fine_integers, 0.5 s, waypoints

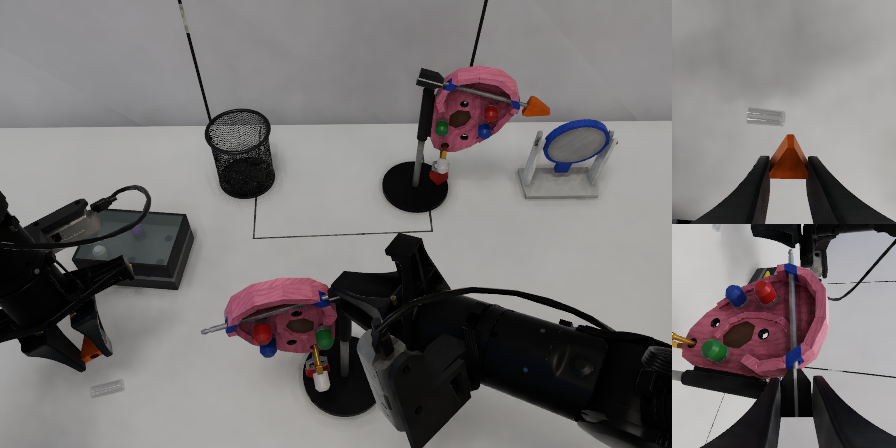R 253 -9 206, 53 78 -33, 23 24 94, 19. L 268 262 84, -16 -25 -96, 45 -88 15, 23. Camera 2 0 623, 62 0 -78, -1 -100 -1
25253,-895,20567,7425,22102,15935,1915,26777,26173,8372,28434,6592,-3161,2303

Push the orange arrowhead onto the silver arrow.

25253,-909,20570,7449,22098,15930,0,25181,20065,13593,23562,14785,-3347,0
